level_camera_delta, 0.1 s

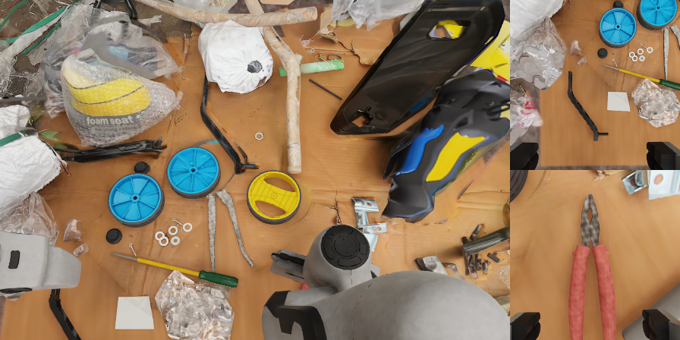R 129 893 151, 0 100 -1, 95 -1 -31, 76. L -340 649 110, -1 100 0, 100 1 6, 78. Camera 973, 0 91 41, 100 0 0

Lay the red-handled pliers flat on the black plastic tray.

R498521498500500500502
